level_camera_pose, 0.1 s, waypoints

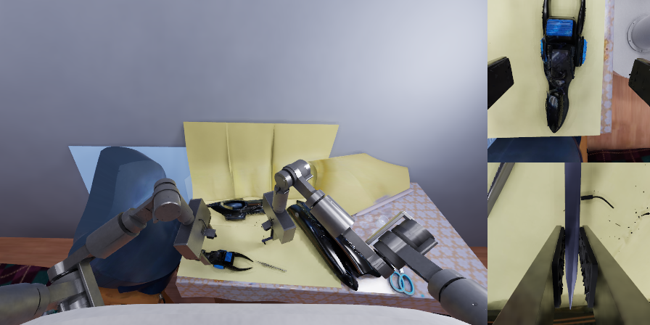R 116 768 443, 0 100 0, -34 0 94, 10. L -126 717 367, 27 96 -3, -10 0 -99, 94. Base. Camera 841, -1 65 76, 100 1 0
R529692361500600500466500594010 L469679342527596497490500401094 B500500500

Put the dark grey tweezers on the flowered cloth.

R529688361500600500467500594000 L469679342527596498491500400094
